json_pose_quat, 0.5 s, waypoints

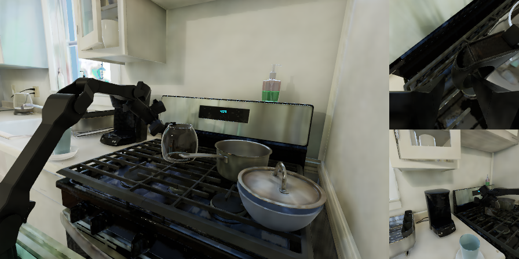R 596 66 135, 70 -28 -65, -57 -77 -28, 40. Camera -74 -462 319, 86 47 -21, 49 -87 4
{"arm": {"position": [0.596, 0.066, 0.135], "rotation": [0.002, -0.845, 0.337, -0.416], "gripper": 0.040}}

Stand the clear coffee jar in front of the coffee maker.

{"arm": {"position": [0.610, 0.062, 0.122], "rotation": [-0.004, -0.845, 0.353, -0.402], "gripper": 0.041}}
